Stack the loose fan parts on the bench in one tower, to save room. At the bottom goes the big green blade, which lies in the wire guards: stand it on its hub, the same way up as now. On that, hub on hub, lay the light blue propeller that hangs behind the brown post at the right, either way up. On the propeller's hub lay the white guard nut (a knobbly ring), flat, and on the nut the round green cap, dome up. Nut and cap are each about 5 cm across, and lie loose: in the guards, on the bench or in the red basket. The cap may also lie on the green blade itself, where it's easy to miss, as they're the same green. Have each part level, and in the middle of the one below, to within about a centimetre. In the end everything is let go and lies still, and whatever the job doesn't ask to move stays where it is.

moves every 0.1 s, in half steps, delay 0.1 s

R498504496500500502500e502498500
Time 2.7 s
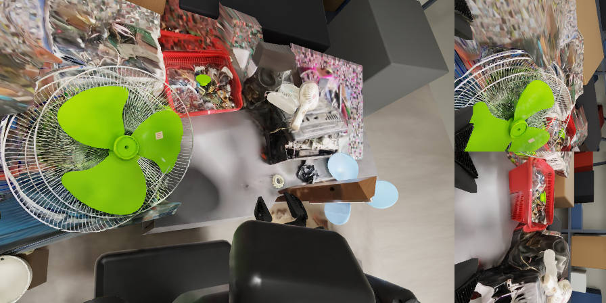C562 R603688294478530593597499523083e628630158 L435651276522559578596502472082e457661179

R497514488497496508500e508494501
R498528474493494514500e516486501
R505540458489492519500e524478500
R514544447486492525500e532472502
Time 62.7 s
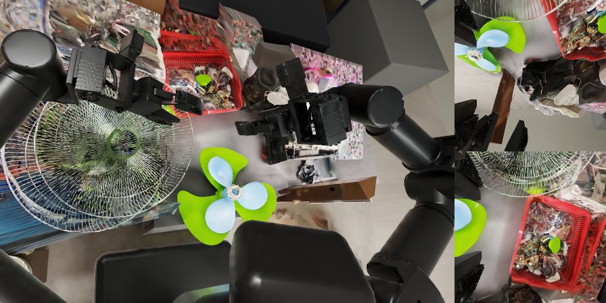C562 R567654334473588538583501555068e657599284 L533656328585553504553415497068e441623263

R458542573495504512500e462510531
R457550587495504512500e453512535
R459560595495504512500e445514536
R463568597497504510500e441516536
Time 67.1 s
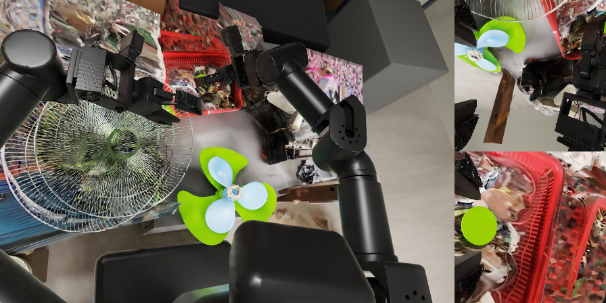C562 R548700390463587534580512558068e604613302 L533656328585553504553415497068e441623263

R498508502
R500508504500500498495
R498506504500500498495
R498506504500500498494
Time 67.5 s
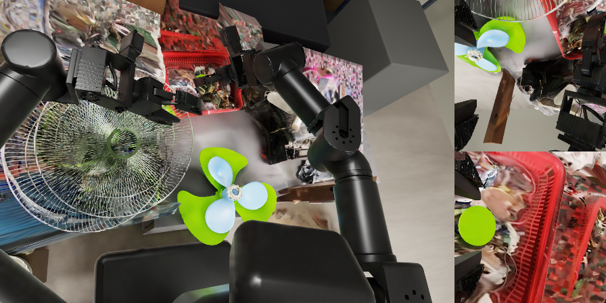C562 R548702391463587533580511558067e601614302 L533656328585553504553415497068e441623263

R502508504
R502506502
R502504502
hold
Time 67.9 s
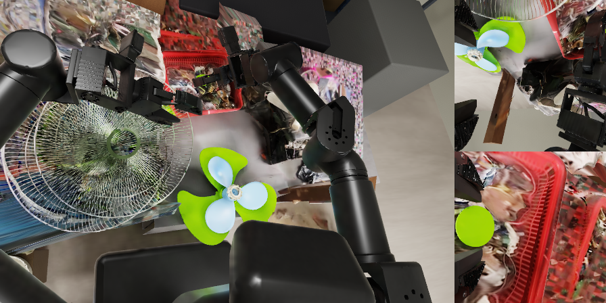C562 R547703391464587533580511558062e598615301 L533656328585553504553415497068e441623263

hold
hold
hold
R500500500500500500494
R500498500500500500494
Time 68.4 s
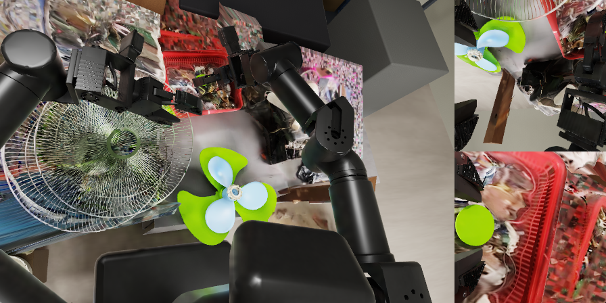C562 R548703391464587533581511558062e597615301 L533656328585553504553415497068e441623263

R500498500500500500487
R500498500500500500487
R500498500500500500487
R500498500500500500487
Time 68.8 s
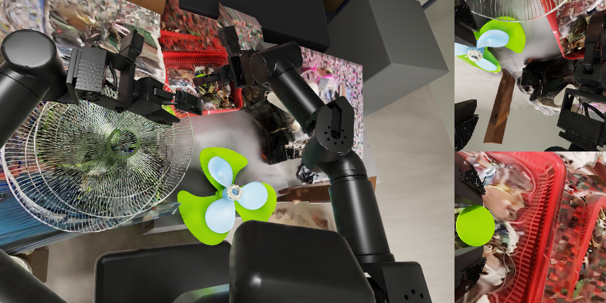C562 R548703391464587533580511558053e597615301 L533656328585553504553415497068e441623263

R500498500500500500494
R500498500500500500494
R500498500500500500494
R502500500500500500504
